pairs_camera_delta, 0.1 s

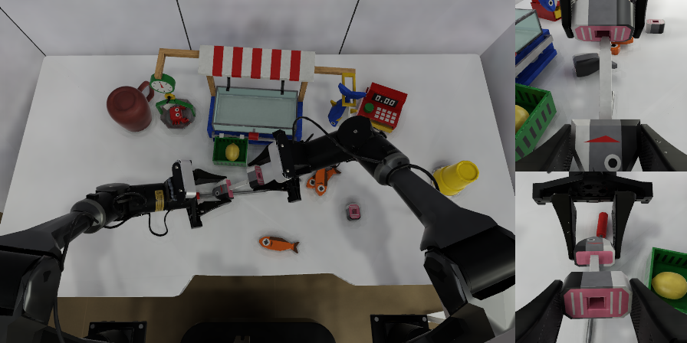R -1 10 679, -81 31 51, -20 -95 26, 46. L -77 42 726, 88 -7 47, 21 94 -26, 46. Camera 757, 0 -31 -95

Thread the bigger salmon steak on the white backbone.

R: position x=-1 y=+3 z=+4 rotation rx=-0.5 ry=+0.4 rz=-0.4 grip=-6 | L: position x=+1 y=+0 z=-1 rotation rx=+0.1 ry=+0.7 rz=+0.1 grip=-10
